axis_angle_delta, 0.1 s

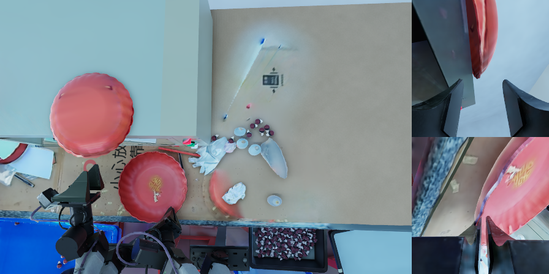R 163 0 48, 50 31 -81, 64 50 58, 6. L 301 184 271, 95 -1 31, -31 1 95, 52. Camera 299 -209 987, 13 9 -99, 0 -100 -9

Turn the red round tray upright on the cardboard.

right position: 0.2 -0.4 -0.3; rotation: -0.88 -0.17 -0.45 2.2; gripper: 0.0
left position: -0.1 0.0 0.1; rotation: -0.06 -0.96 -0.26 1.0; gripper: 5.2
